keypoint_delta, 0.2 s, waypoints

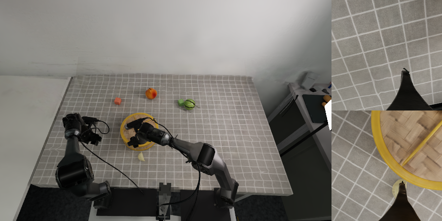R -113 888 409, -21 95 24, 86 6 50, 48. L -360 890 399, 4 100 2, 98 -4 -22, 45. Camera 1023, 2 83 56, 100 -3 0

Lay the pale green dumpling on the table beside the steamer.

R497541460508505491524505480 L500500500504500499495500501
